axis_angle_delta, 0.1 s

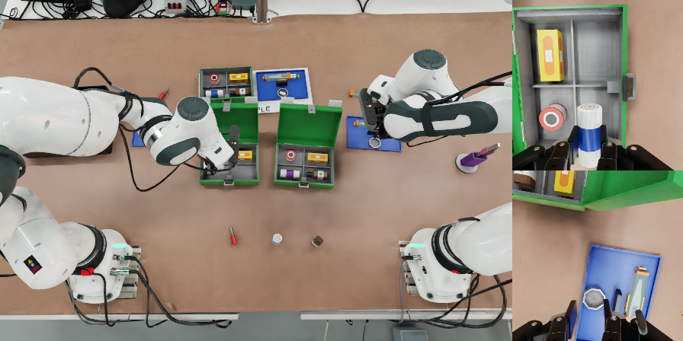R 376 -369 120, 0 -1 -100, 100 9 0, 33. L 273 175 87, 0 0 -100, -100 1 0, 26. Camera -99 25 1034, 35 1 -94, 0 -100 -1

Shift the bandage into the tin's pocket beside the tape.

right position: -0.3 -0.2 0.0; rotation: 0.45 0.34 0.83 0.3; gripper: 3.4
left position: -0.1 0.0 -0.3; rotation: -0.42 0.73 0.54 0.1; gripper: 0.0
